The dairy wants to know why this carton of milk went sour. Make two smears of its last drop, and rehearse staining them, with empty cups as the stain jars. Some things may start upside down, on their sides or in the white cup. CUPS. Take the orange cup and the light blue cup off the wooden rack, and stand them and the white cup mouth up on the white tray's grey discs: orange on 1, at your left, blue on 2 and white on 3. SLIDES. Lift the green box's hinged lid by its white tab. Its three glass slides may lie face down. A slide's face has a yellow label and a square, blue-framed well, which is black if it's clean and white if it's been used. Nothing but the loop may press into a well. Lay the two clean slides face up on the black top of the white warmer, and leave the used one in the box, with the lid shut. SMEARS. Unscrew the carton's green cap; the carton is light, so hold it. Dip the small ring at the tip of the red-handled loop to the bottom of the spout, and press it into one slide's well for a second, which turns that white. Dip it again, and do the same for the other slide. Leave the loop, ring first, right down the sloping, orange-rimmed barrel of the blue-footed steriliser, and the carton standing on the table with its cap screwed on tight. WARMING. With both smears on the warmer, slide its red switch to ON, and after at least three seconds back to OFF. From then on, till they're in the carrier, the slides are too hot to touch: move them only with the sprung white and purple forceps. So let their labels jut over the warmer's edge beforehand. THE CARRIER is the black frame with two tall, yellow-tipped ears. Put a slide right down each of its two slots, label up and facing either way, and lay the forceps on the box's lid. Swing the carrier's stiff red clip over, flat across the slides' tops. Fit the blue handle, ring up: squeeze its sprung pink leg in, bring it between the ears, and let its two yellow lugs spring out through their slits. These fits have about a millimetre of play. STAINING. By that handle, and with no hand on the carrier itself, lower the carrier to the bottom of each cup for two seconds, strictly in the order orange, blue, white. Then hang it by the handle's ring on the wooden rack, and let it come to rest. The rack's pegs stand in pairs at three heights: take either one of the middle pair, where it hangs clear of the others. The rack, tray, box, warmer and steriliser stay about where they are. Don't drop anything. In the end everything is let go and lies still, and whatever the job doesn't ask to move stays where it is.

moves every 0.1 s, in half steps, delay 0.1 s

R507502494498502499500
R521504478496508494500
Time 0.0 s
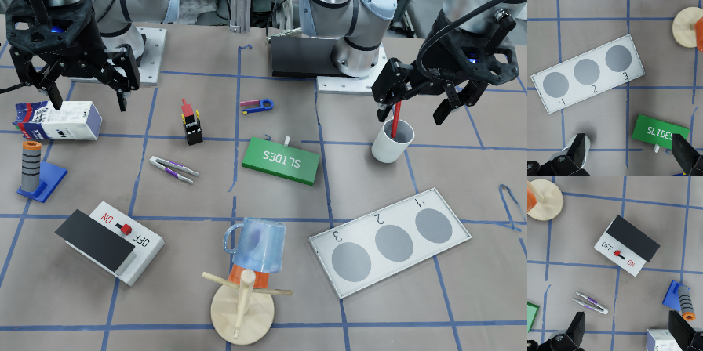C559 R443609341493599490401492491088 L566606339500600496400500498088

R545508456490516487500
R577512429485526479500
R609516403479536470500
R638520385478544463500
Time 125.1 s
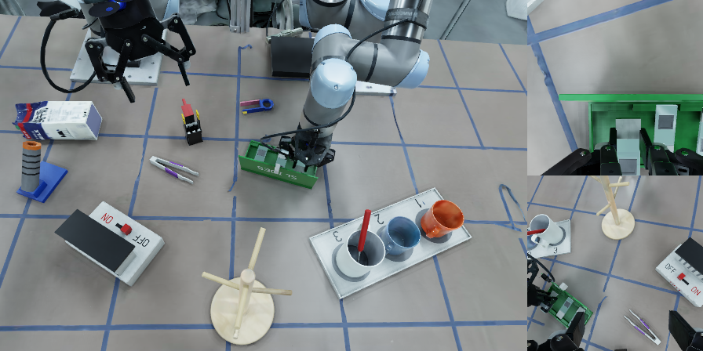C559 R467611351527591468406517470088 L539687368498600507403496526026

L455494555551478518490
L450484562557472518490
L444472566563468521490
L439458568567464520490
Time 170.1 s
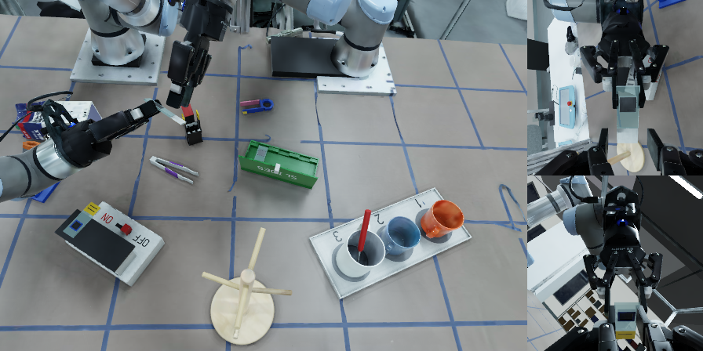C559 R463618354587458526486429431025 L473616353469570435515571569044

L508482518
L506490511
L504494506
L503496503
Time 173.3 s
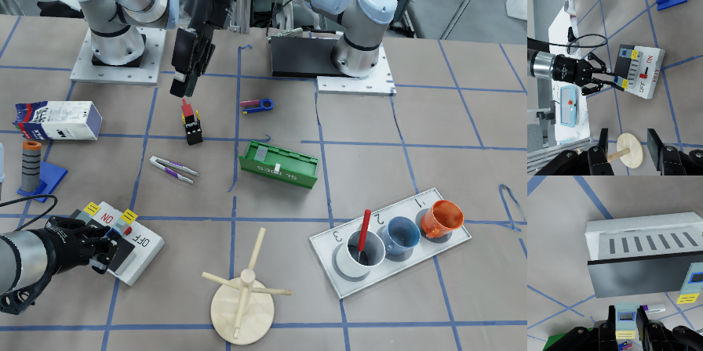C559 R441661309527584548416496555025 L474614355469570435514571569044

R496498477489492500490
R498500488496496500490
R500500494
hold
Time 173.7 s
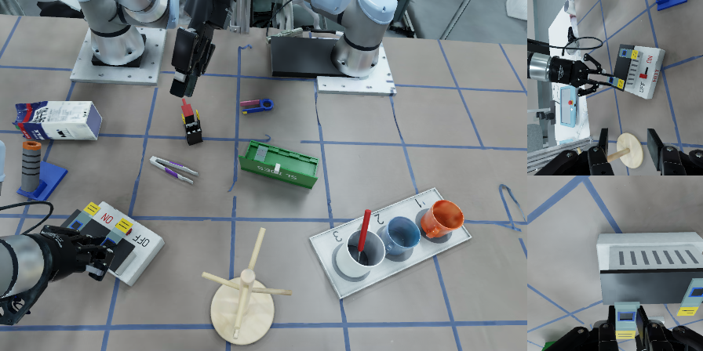C559 R440661305525586544414500551025 L474614355469570435514571569044

hold
hold
hold
hold
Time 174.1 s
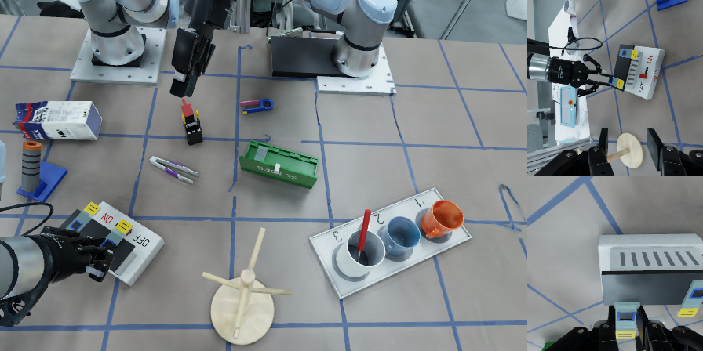C559 R440661305525587543414500550025 L474614355469570435514571569044

R499506502
R499510502
R499514502
R499516502
R499518502
R499516502
R499516502
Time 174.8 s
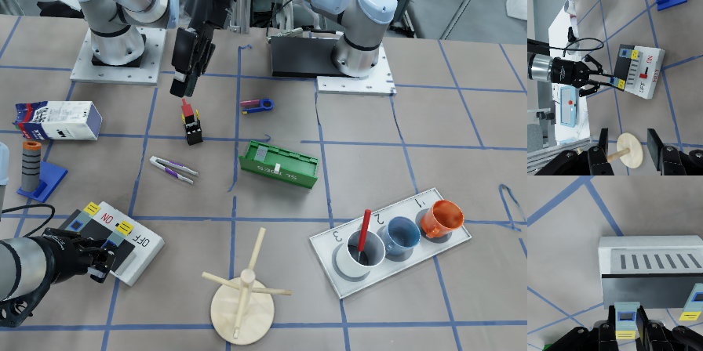C559 R440662305525587543414500550025 L474614355469570435514571569044

R500514500
R500512500
R500510500
R499510502
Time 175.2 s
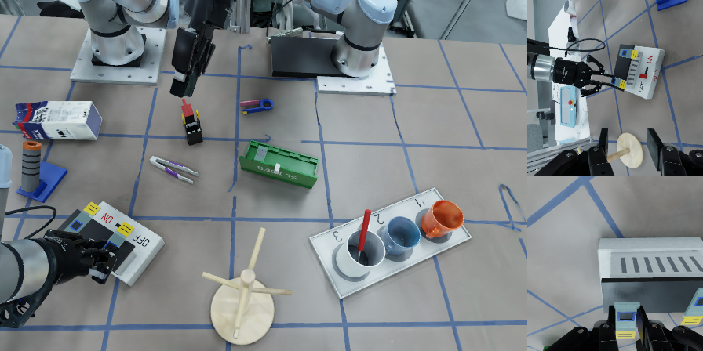C559 R440664304525587543414500550025 L474614355469570435514571569044

R499510502
R499510502
R499510502
R499510502
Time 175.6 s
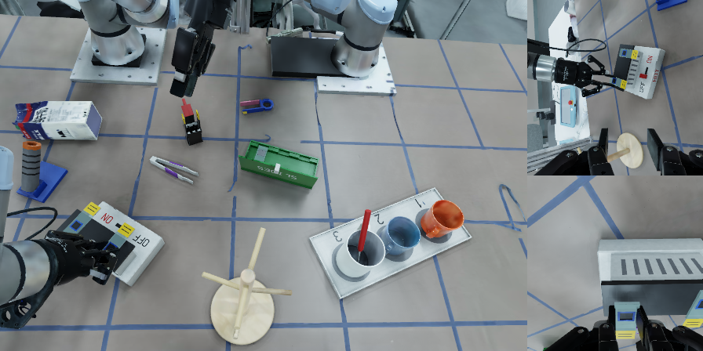C559 R440665304525587543414500550025 L474614355469570435514571569044

R499510502
R499510502
R499510502
R499510502
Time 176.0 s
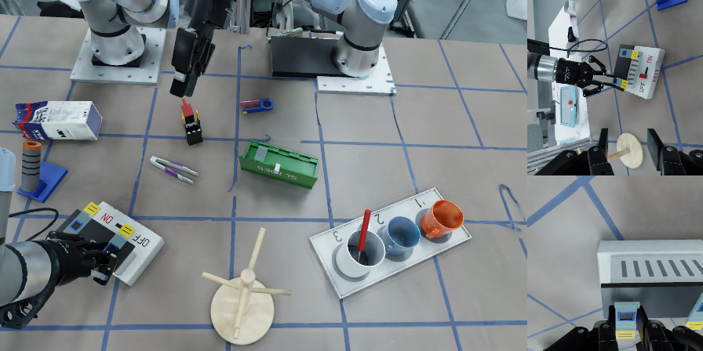C559 R440666305525587543414500550025 L474614355469570435514571569044

R499510502
R499508502
R499506502
R499504502
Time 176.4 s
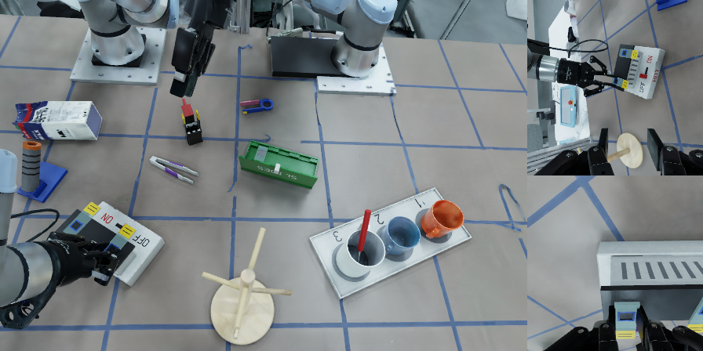C559 R440667305525587543414500550025 L474614355469570435514571569044

hold
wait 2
R500500500498500499516
R500500500498500499516
R500498500498500499516
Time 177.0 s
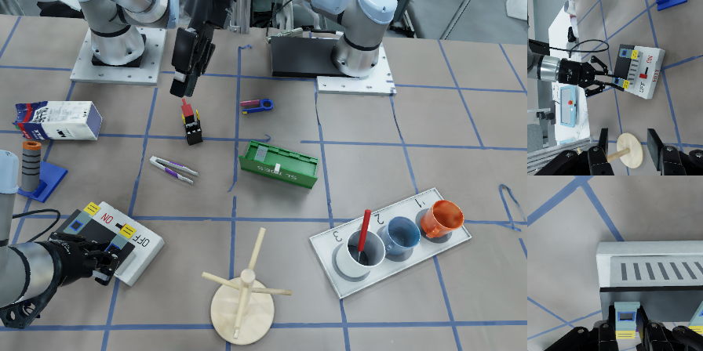C559 R440668305525587543414500550025 L474614355469570435514571569044

R500496500497500501516
R500496500500500500514
R501496498
hold
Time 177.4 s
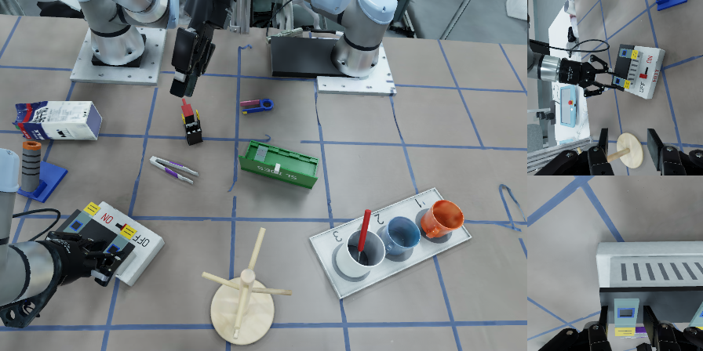C559 R440667305525587543414500551041 L474614355469570435514571569044

hold
hold
hold
hold
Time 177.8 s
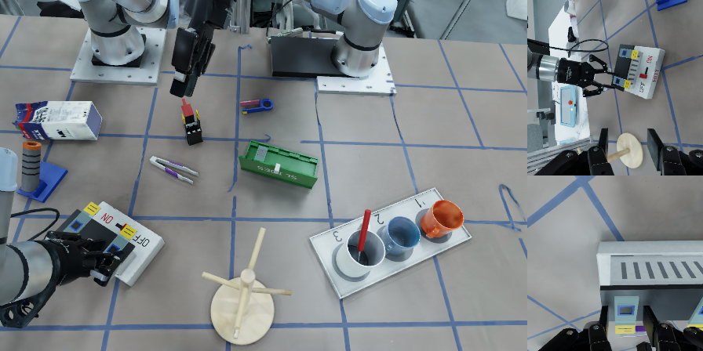C559 R440667305525587543414500551041 L474614355469570435514571569044

hold
hold
hold
R499488502
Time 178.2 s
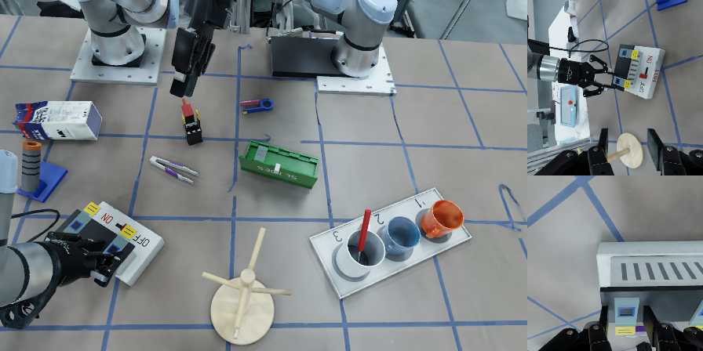C559 R440667305525587543414500551041 L474614355469570435514571569044

R500476500
R499466502
R500456500
R500450500
R500456500
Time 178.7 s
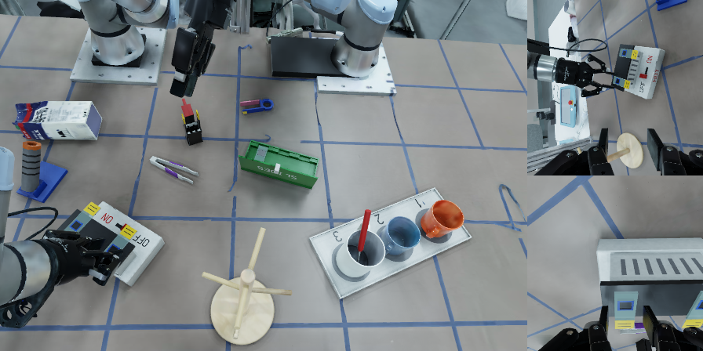C559 R440665305525586544414500551041 L474614355469570435514571569044

R500466500
R500478500
R498486499
R498490499
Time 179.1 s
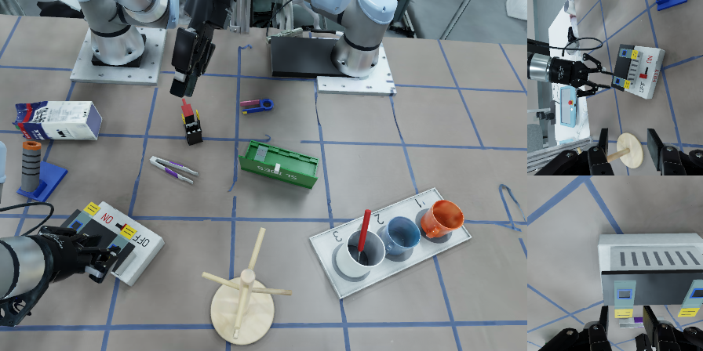C559 R440661305525586544414500551041 L474614355469570435514571569044

R498492499
R498496499
R500498500
hold
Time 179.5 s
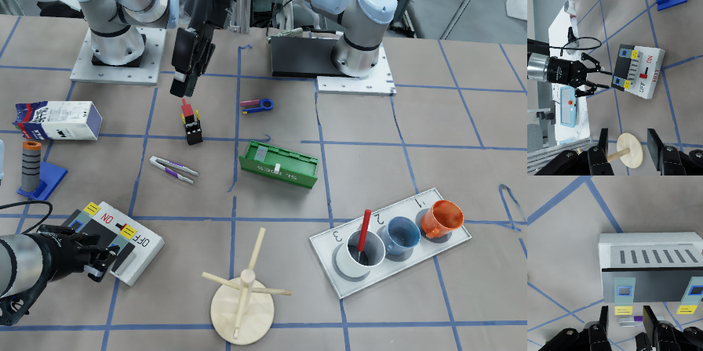C559 R440660305525587543414500551041 L474614355469570435514571569044

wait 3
L501504498503498499500
L506516491508494501500
L514534482519486501500
L524556471531476504500
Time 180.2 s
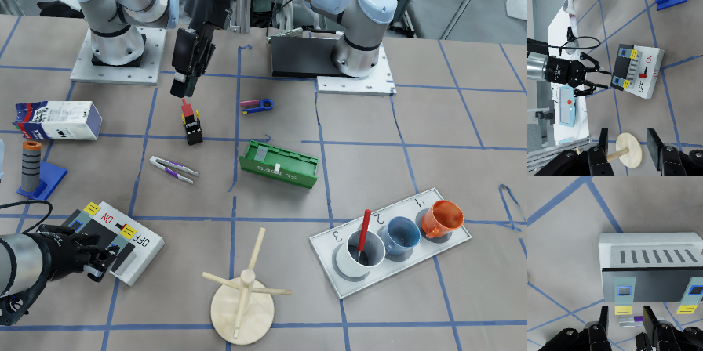C559 R440659305525587543414500551041 L474614355469570436514570570044

L536578463543464504500
L549598457554450504500
L563612456563438503500
L577624457570428502500
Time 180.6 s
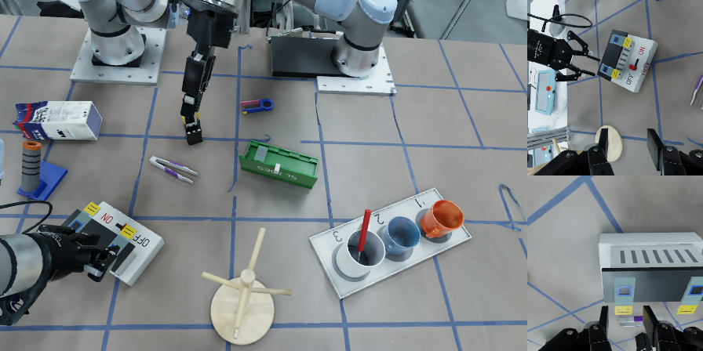C559 R440660305525587543414500551041 L478623351476580445503558582044

L592628463574418499500
L603628474576408498500
L612624484578402494500
L619616498579396490500
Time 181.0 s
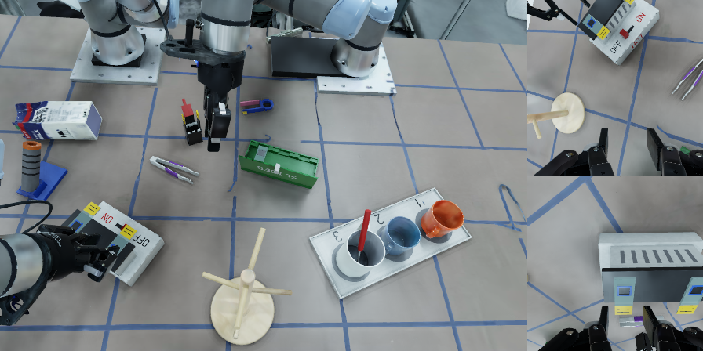C559 R440660305525587543414500551041 L488638346491594466474531591044

L621604509577394485500
L621590520575394480500
L618572527570396476500
L612556533567402473500
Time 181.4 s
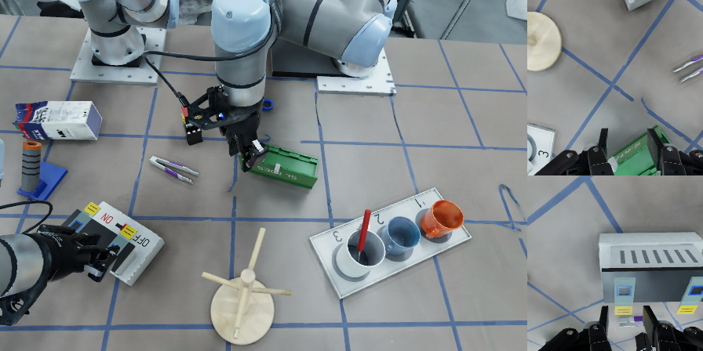C559 R440660305525587543414500551041 L503651347504600497437505577044

L602542536560410472500
L589528537554418472500
L575518534545430473500
L559510530537444476500
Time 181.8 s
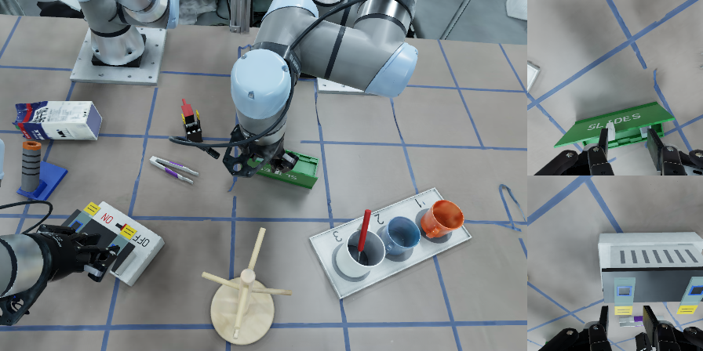C559 R440660305525587543414500551041 L515657351511596526412497548044

L543506521526460482500
L527502513518474488500
L516502508509486493500
L507502503506492496500
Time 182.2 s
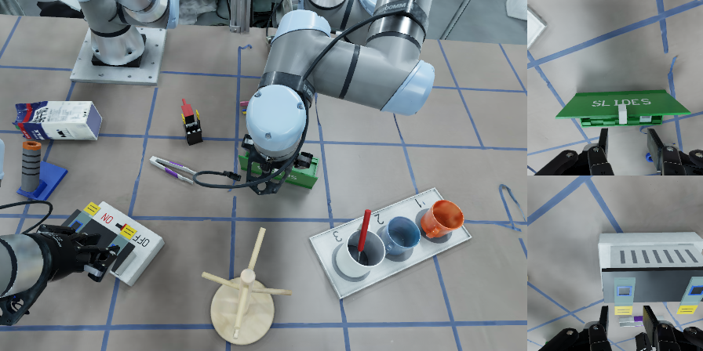C559 R440660305525587543414500551041 L521658354512591540405500530044

L504502501
hold
hold
hold
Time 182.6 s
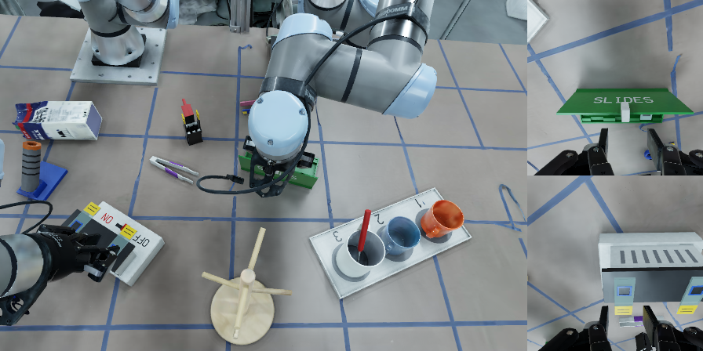C559 R440660305525587543414500551041 L522658354513590542404501528044

hold
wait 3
L500508500500500500492
L500514500500500500492
L500522500500500500492
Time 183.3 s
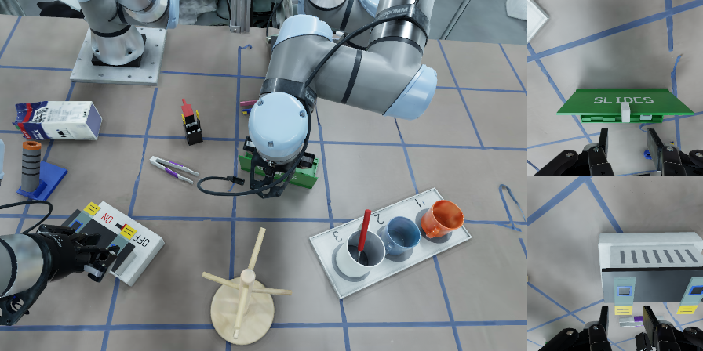C559 R440660305525587543414500551041 L522658354513590542404501528044

L500526500
L502528501
L502526501
L502524501
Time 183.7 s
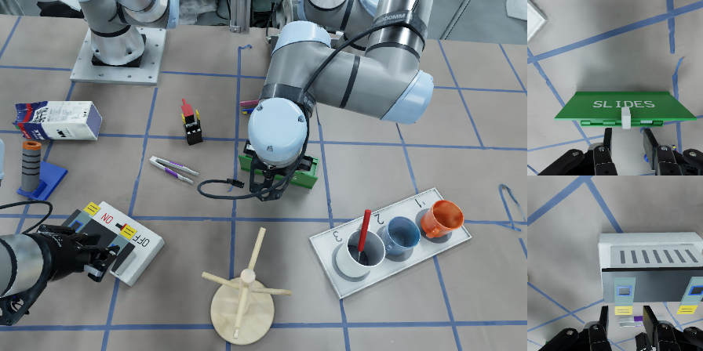C559 R440660305525587543414500551041 L522661354513590542404501528036

L501520503502500501500
L499518502
L499518502
L499516502
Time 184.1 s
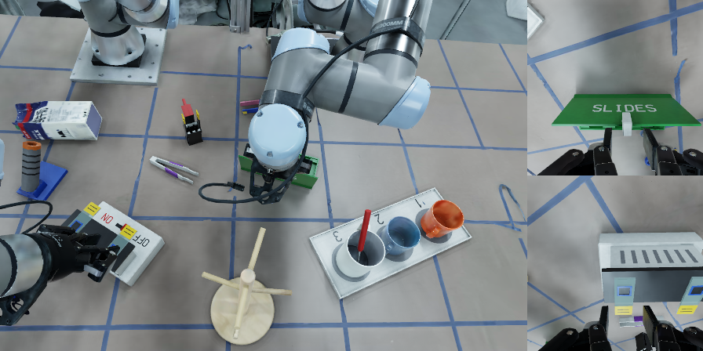C559 R440660305525587543414500551041 L522663354512590542404500527036

L501516503
L501514503
L502514501
L502512501
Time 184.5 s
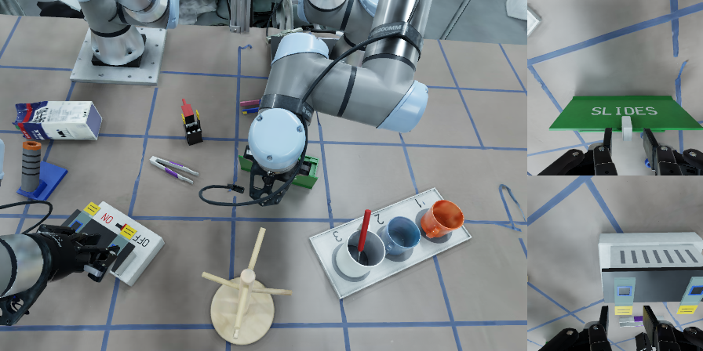C559 R440660305525587543414500551041 L522665354512590542404500527036

L500512500
L499512502
L499512502
L499510502
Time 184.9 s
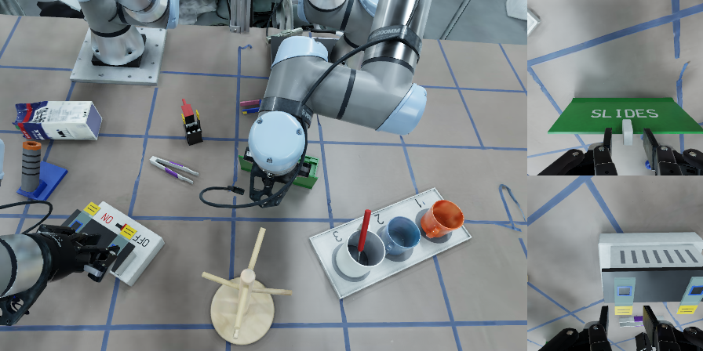C559 R440660305525587543414500551041 L522666354512590542404500527036

L501510503
L501510503
L501510503
L499510502
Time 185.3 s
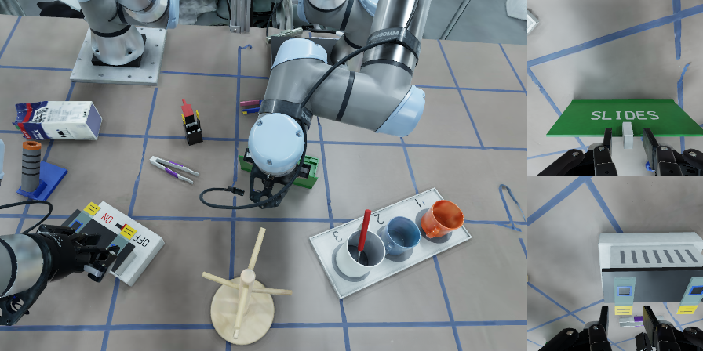C559 R440660305525587543414500551041 L522667354512590542404500527036

L499510502
L499510502
L499508502
L501506503
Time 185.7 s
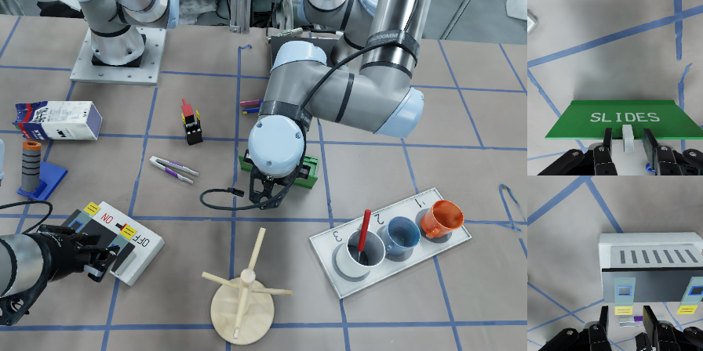C559 R440660305525587543414500551041 L522668354512590542404500527036

L501504503
hold
hold
L500500500501502498464
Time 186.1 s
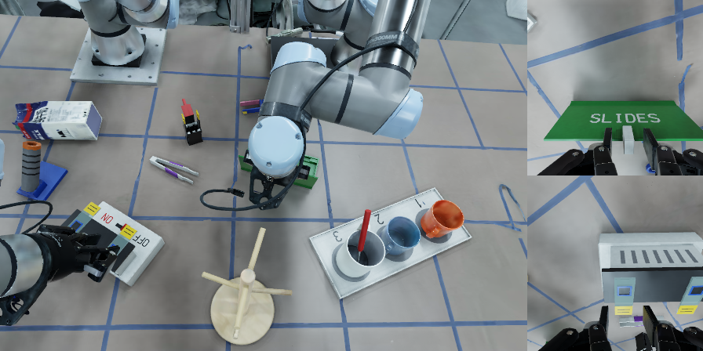C559 R440660305525587543414500551041 L522669354512590543404500527036

L500500500501502498464
L500500500501500498464
hold
L498498499500500500475
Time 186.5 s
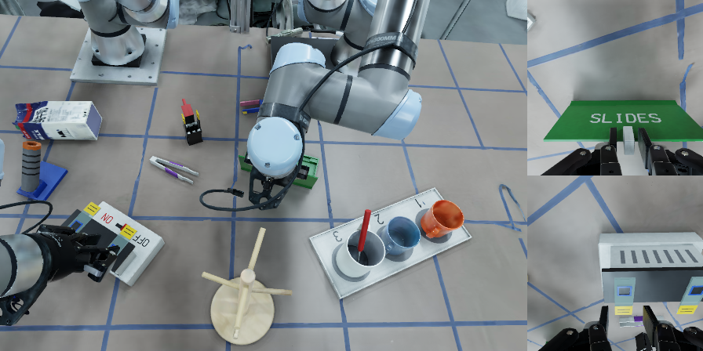C559 R440660305525587543414500551041 L522669354513589543404501528018

L498498499500500500489
L498498499500500500489
L500498500500500500489
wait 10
L502498505492500503490
L502496512483500506490
L505494521471500508490
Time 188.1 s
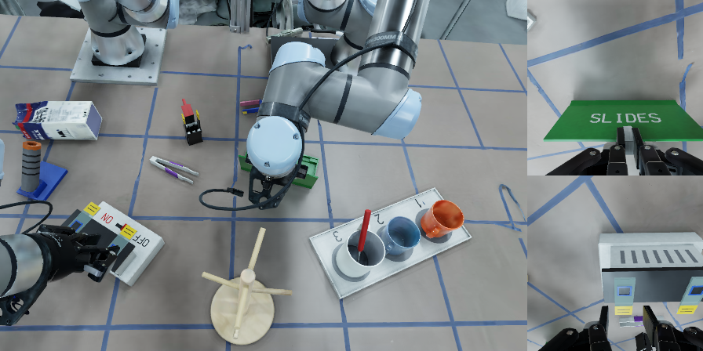C559 R440660305525587543414500551041 L522669354513590542404501528011

L508492529461500511490
L508492529463500511490
L509492532461500512490
L510494534458500514490
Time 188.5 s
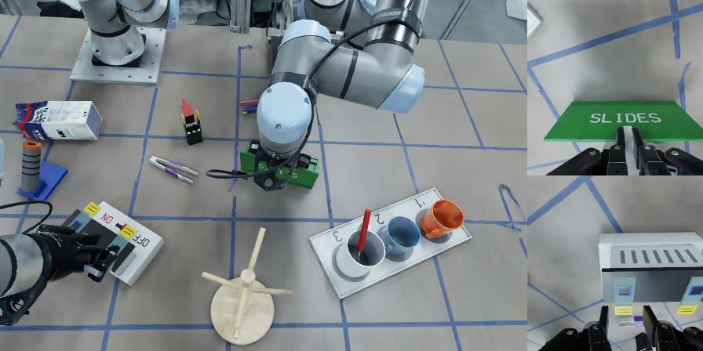C559 R440660305525587543414500551041 L523668358509596528404501528011

L509496532461500512490
L508498533461500512490
L508498533461500511490
L507500531463500511490
